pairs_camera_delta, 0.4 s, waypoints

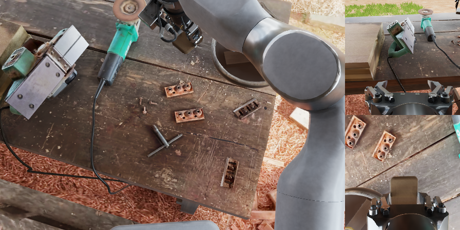R 44 -217 898, 19 22 96, -71 -65 29, 60. L -484 137 721, 27 -47 84, 94 32 -12, 88. Camera 861, 0 -40 -92

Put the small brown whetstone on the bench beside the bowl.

R: position x=+1 y=+30 z=+74 rotation rx=+0.2 ry=-2.5 rz=-6.2 grip=-14
